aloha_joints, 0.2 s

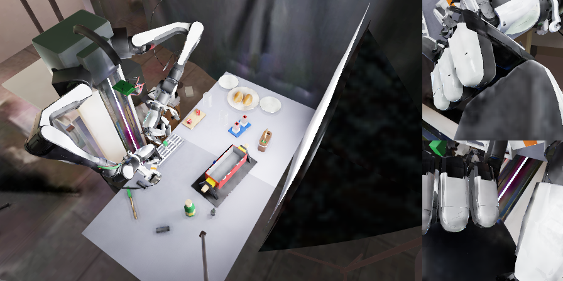R joints -51 -45 52 -88 58 -56, 270 -172 54, -2 -2 -100, 37 -93 1, 42, tips 32 103 73, 34 35 79, 22 74 4, 40 70 -7, 51 71 -24. L joints 33 -62 26 9 -6 118, 242 -37 113, 0 -1 -100, -12 -99 1, 39, tips 34 -101 84, 36 -35 86, 20 -70 21, 33 -71 6, 48 -69 -7. Camera 799 -554 1161, -28 49 -83, 87 50 0
[0.578, -1.082, 0.455, 0.153, -0.099, 2.058, 0.39, 0.034, -0.101, 0.084, 0.036, -0.035, 0.086, 0.020, -0.070, 0.021, 0.033, -0.071, 0.006, 0.048, -0.069, -0.007, -0.882, -0.787, 0.912, -1.535, 1.017, -0.973, 0.43, 0.032, 0.103, 0.073, 0.034, 0.035, 0.079, 0.022, 0.074, 0.004, 0.040, 0.070, -0.007, 0.051, 0.071, -0.024]

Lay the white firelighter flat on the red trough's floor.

[0.578, -1.082, 0.455, 0.153, -0.099, 2.058, 0.44, 0.034, -0.101, 0.084, 0.036, -0.035, 0.086, 0.020, -0.070, 0.021, 0.033, -0.071, 0.006, 0.048, -0.069, -0.007, -0.738, -0.813, 0.944, -1.590, 0.978, -0.821, 0.00, 0.032, 0.103, 0.073, 0.034, 0.035, 0.079, 0.022, 0.074, 0.004, 0.040, 0.070, -0.007, 0.051, 0.071, -0.024]
